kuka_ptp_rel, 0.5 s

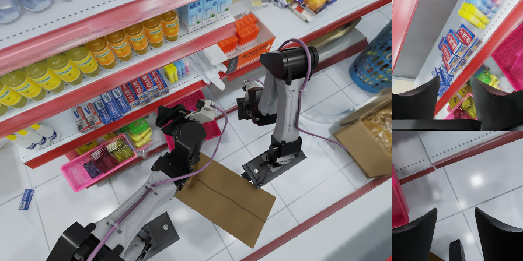R joints -16 129 16 61 6 3, 253 -360 281, 56 -28 -78, -38 -92 6, 61. L joints -63 85 40 26 -45 39, 293 -1 592, 94 -27 -22, -34 -54 -77, 50. Camera 14 59 1154, 30 -17 -94, -50 -87 0

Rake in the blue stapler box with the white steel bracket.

R: PTP_REL {A1 -15.76, A2 -8.11, A3 3.77, A4 -12.42, A5 -4.39, A6 -4.34}
R: GRIP(62.1)
L: PTP_REL {A1 -5.74, A2 18.64, A3 5.02, A4 18.88, A5 -2.70, A6 14.74}
L: GRIP(49.7)
